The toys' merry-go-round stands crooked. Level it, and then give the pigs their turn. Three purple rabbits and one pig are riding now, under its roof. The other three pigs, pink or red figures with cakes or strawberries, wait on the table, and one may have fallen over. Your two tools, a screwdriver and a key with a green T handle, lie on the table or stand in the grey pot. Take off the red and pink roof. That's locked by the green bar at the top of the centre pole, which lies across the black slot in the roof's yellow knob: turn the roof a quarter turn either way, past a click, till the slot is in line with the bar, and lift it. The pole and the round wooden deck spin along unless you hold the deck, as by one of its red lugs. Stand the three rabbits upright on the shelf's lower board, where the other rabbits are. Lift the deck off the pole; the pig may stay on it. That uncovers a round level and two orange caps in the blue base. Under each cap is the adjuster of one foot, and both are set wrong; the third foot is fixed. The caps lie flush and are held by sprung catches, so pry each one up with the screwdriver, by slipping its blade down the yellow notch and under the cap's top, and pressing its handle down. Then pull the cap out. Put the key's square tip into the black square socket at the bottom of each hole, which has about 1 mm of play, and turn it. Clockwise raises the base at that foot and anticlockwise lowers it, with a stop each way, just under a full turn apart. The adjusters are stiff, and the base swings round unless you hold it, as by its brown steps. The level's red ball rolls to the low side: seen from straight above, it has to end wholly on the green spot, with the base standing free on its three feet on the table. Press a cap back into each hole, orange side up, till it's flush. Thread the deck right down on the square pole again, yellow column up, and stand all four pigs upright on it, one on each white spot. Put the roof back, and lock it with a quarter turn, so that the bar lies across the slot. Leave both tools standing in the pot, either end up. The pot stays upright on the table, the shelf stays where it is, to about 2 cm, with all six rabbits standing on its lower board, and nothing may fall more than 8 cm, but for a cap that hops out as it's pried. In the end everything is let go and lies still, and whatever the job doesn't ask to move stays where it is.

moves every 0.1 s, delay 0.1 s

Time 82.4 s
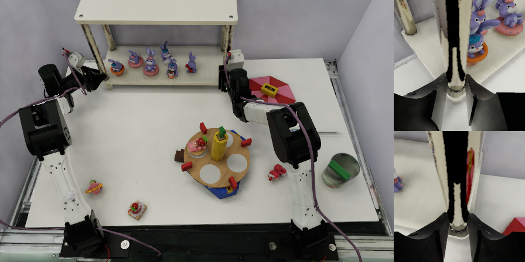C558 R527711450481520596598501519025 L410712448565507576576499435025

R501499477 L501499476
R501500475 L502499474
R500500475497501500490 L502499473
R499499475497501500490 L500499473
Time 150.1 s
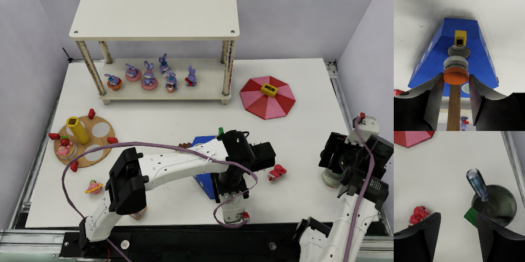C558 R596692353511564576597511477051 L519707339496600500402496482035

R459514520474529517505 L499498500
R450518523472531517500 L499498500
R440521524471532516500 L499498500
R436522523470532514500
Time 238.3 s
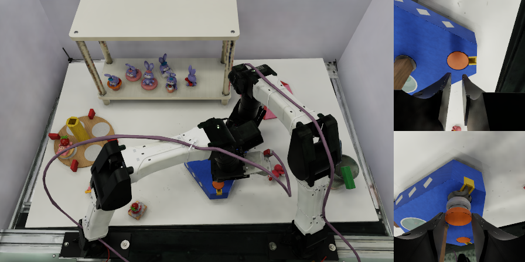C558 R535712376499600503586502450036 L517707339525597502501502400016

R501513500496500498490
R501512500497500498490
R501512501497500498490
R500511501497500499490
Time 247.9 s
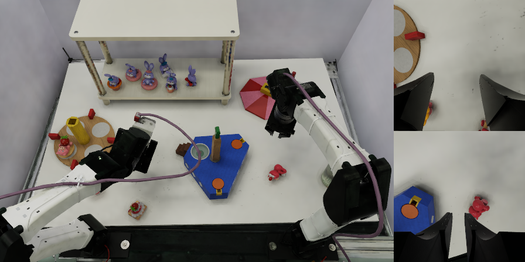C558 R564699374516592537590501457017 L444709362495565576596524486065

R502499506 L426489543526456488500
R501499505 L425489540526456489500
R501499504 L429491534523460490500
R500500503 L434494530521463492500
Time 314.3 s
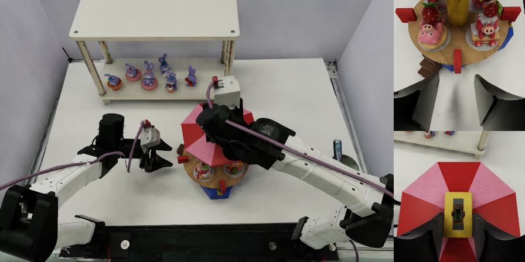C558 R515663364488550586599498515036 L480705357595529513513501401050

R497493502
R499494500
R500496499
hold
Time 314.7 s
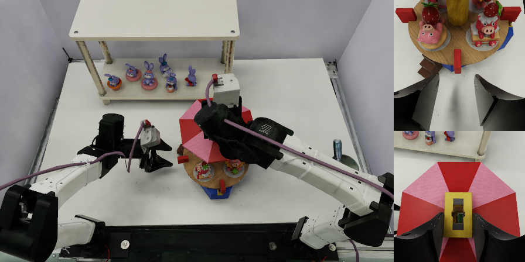C558 R514662365488548587599500514036 L480705357595529513513501401050

R501501499
R501501499
R501501499
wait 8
R502503497
R503505495499499500490
R504507493
R504507493
R503507494
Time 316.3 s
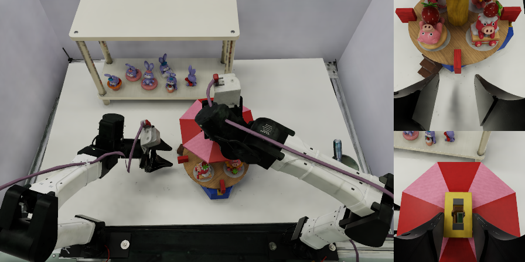C558 R515662364487548587599500514036 L480705357595529513513501401050

R501506496
R500507497
R500507497
R501510497
R501512498
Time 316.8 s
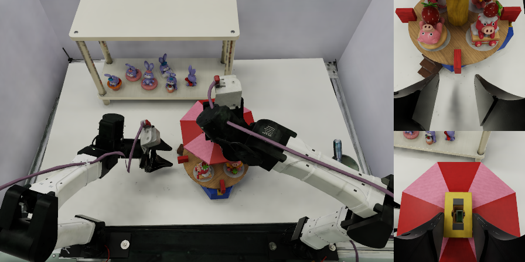C558 R515663363487549586599499515036 L480705357595529513513501401050

R500511499
R498508500
R497506501
R497505501500500503490
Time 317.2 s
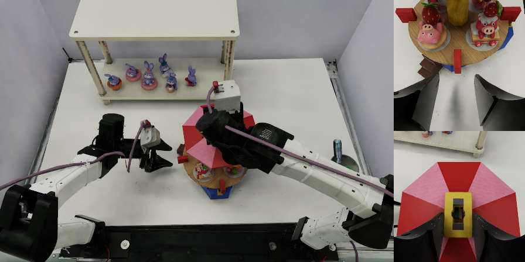C558 R516667363489550586599497515036 L480705357595529513513501401050

R497505501500500503490
R496506502501500503490
R497507502501500503490
R497508502
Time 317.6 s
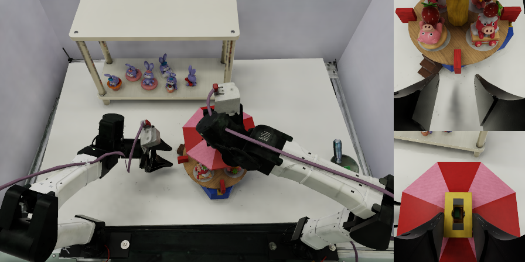C558 R516668363488549586599498515036 L480705357595529513513501401050

R497511501
R497512502
R498515501
R499515500
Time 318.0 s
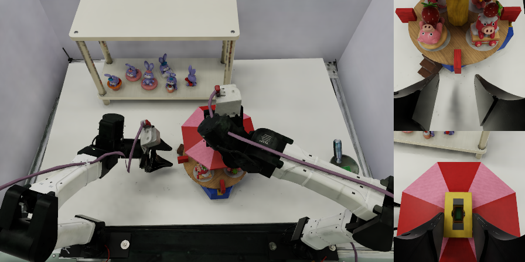C558 R516669363487548587599500515036 L480705357595529513513501401050

R500515500
R500516499
R500515499
R500513499
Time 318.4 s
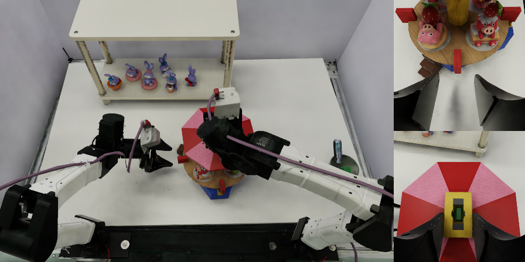C558 R516673363488548587599499514036 L480705357595529513513501401050

R500512499
R500512499
R500513499
R500514499
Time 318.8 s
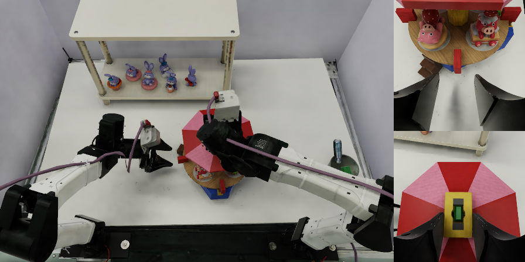C558 R516675363488548587599499514036 L480705357595529513513501401050

R500513499
R500512499
R500512499
R500512499
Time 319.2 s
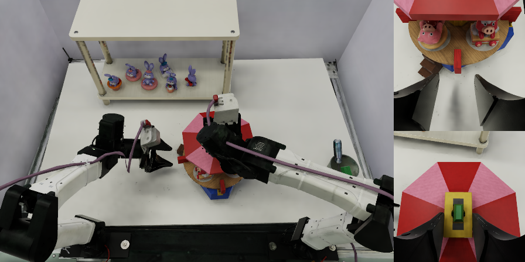C558 R516678363488548587599499514036 L480705357595529513513501401050

R500510499
R500508500
R500508500
R500508500
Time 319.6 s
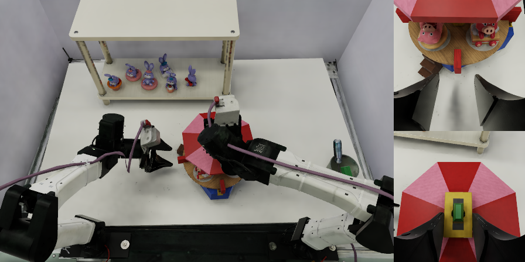C558 R516678363487548587599500514036 L480705357595529513513501401050

R499508500
R499508499
R500508499
R500508500
R500508499
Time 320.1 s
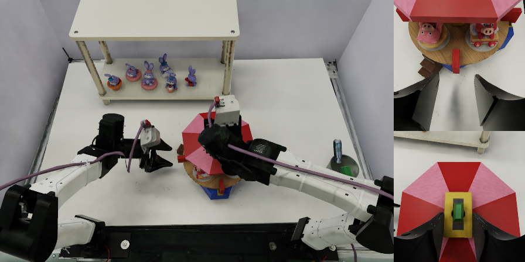C558 R516678363487547587599501514036 L480705357595529513513501401050

R499508499497499498490
R499508498497499498490
R499508498497499498490
R499507498498499498490
R499507499
R500500500500500500490
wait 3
L508502506502501498491
L516504512504502497491
L522510513502501497492
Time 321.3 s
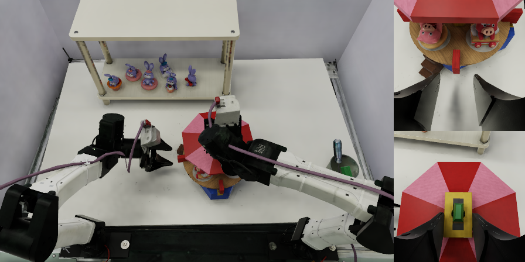C558 R516678363487547587599501514036 L481706358595528512512502401042

L524513509
L519513505500500499500
L513514501499499500500
L505513500498498501500
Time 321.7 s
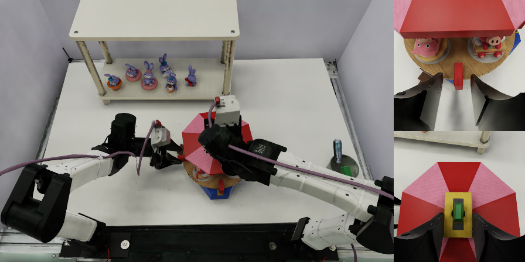C558 R516678363487547587599501514036 L488710359596526508508501400040

L501510500498497501500
L498508499498497501500
L498508498498497502500
L497509497497497502500
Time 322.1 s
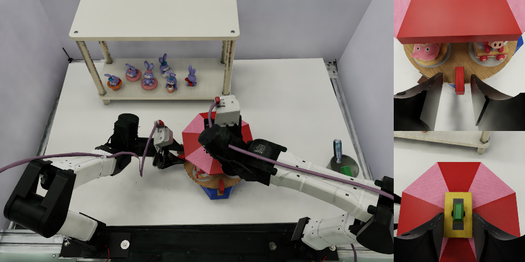C558 R516678363487547587599501514036 L489710360596526508508502400040

L497510497497498502500
L497508497498498502466
L499504499499499501466
L499502500500499500477
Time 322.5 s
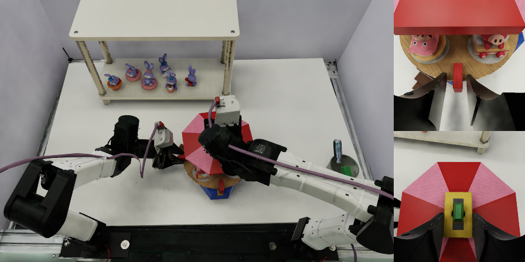C558 R516678363487547587599501514036 L488712359596527509510500400012

L499501500500499500494
L499501501500499500494
L499501501500499501494
R493499499500489500490
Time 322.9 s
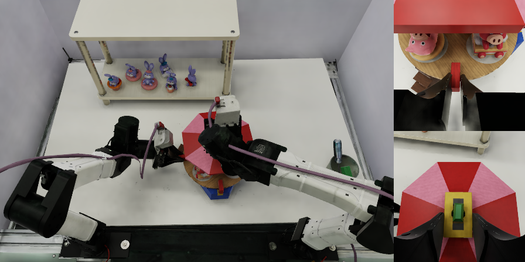C558 R516678363487547587599501514036 L488712359596527509510500400012

R487498497500478499490
R485498496500467499490
R485498494501461499490
R486499492501459498490
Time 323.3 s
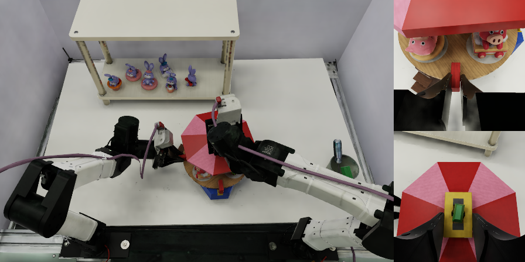C558 R515678364471548583595501532036 L488712359596527509510499400012

R487499491501460498490
R488500490501461497490
R489501489502462498490
R490501489502462498490
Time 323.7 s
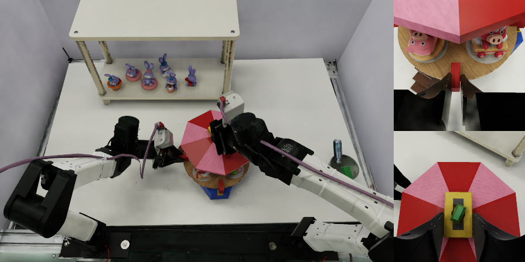C558 R514678363448548570581502559036 L488712359596527509510499400012

R490501488502462498490
R491502488502462498490
R492502487502462498490
R494503486502461497490
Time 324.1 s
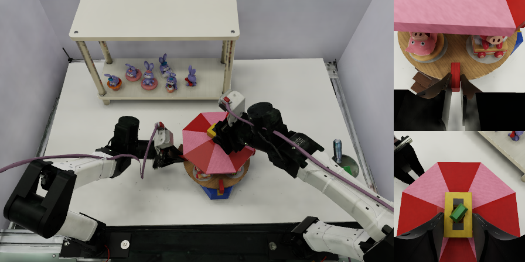C558 R514678363429547552560501580036 L488712359596527509510499400012

R495502484502460497490
R498501483502459497490
R500503483501458497490
R500505484500459497490
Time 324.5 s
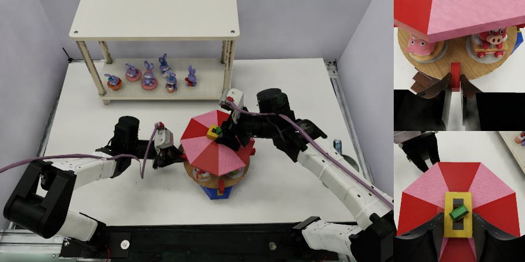C558 R513678362416548527530500595036 L488712359596527509510500400012

R502504485500462498490
R502504487500468498490
R503503490501473498490
R502502495502481498490
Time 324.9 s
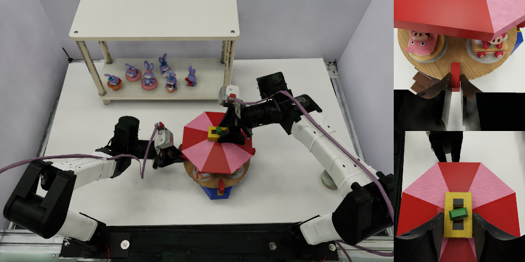C558 R513678362412548499500501600036 L488712359596527509510500400012

R501501499503487498490
R501501499503492498490
R501501499503495498490
R501501500503497498490
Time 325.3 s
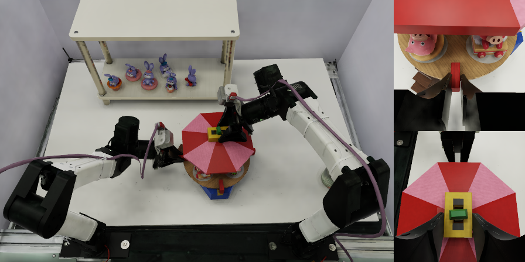C558 R513678362413548491491501600036 L488712359596527509510500400012

R501501500503498498490
R501501500503498498490
R501501500503498498525 L500500500500500500533
R501501500503498498525 L500500500500500500533
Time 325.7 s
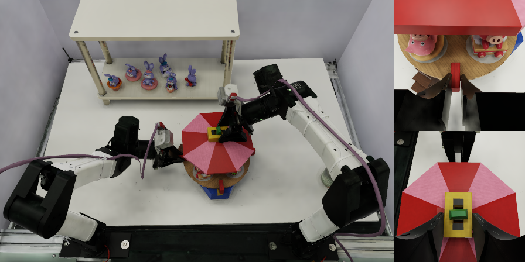C558 R513678362413548491490501600038 L488712359595529510511500401017

R501501500502498498522 L501498499500501499527
R501496499503499499500 L503494499502502497500
R501496499 L504492500502503496500
R501496500 L504492500502503496500
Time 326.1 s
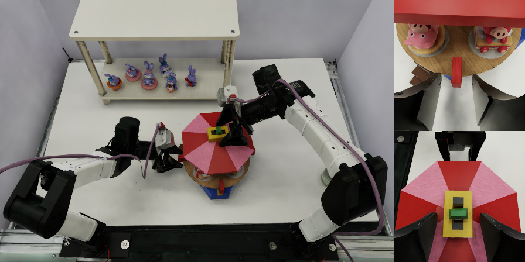C558 R513680362413549490488500599059 L487714359594531511512498401044

R501496500 L504493499502503496500
R509489495499499499500 L495491493499504498500
R517482489496498498500 L486491487496504499500
R524472490496498499500 L479487488496503500500
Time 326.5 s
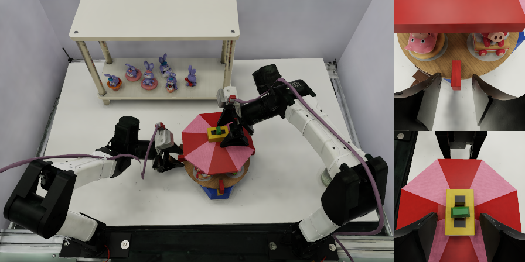C558 R514678360415551488487501599059 L487713358595529508510498400044

R528467493496499501500 L476479492
R527469497497500502500 L481477497501501499500
R523471498497500503500 L486478501503500499500
R515476500498500504500 L492486500
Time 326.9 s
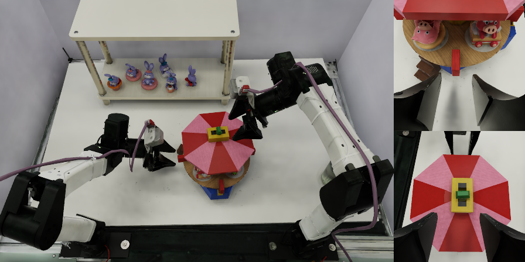C558 R523668361416554491488498599059 L481708358596528510510499401044

R509480503499500505500 L495491499
R503488502498500505500 L498493499
R499492501498500505500 L498493500
R497494500497500506500 L498492501
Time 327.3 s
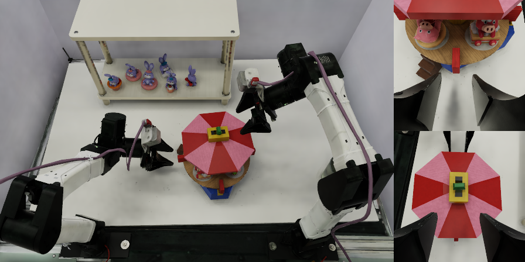C558 R526664362416554491488497599059 L480707357596528509510499401044

R497494500498500506500 L498492501
R497494501498500506500 L499492501
R497494501498500506500 L499494500
R497494501498500505500 L500498499
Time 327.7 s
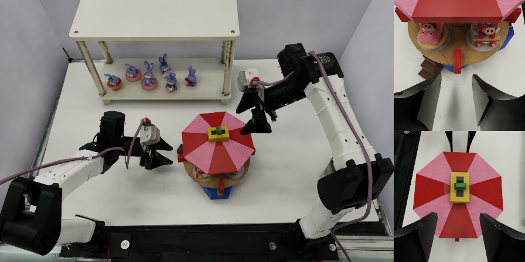C558 R526664362416553491488498599059 L480705358596527509510500400044

R497495501499500504500
R498496500
R499498499
hold
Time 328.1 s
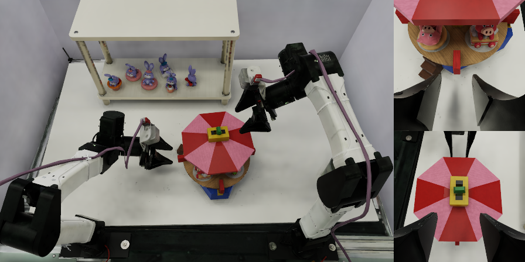C558 R525663362414550490488499599059 L480705358596527509510499400044

hold
hold
hold
hold
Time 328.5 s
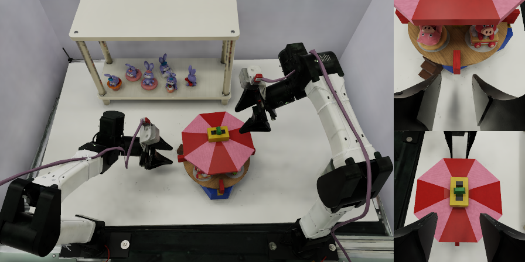C558 R525663362414549490488499599059 L480705358596527509510499400044

hold
hold
hold
hold
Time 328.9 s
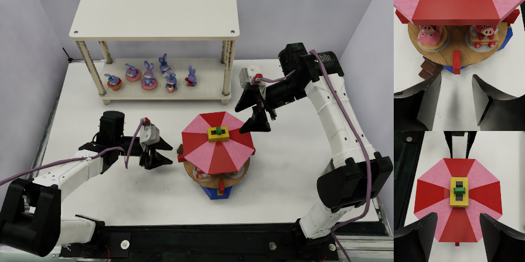C558 R525663362414549490488499599059 L480705358596527509510499400044

hold
hold
hold
hold
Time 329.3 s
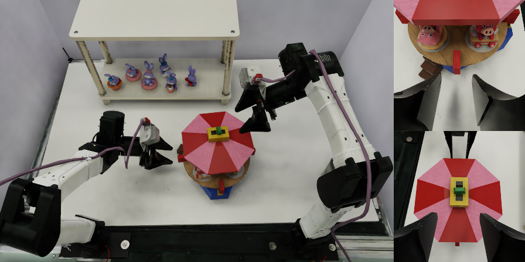C558 R525663362414549490488499599059 L480705358596527509510499400044

done
